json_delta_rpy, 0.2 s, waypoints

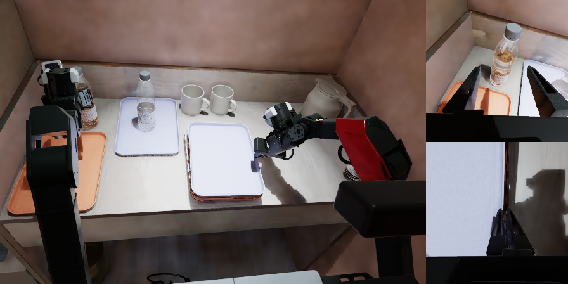R 437 -116 78, 37 26 -89, -1 -96 -29, 2. L 556 446 213, 90 25 -35, 30 -95 10, 70. Camera -123 189 719, 68 -18 -71, -11 -98 14

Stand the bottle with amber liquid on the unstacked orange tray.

{"right": {"position": {"x": -0.3, "y": -0.1, "z": 0.1}, "rotation": {"roll": -0.1, "pitch": 0.0, "yaw": 0.0}, "grip": 0.00}, "left": {"position": {"x": 15.6, "y": -2.6, "z": 7.6}, "rotation": {"roll": 2.6, "pitch": -1.5, "yaw": -2.6}, "grip": 0.71}}
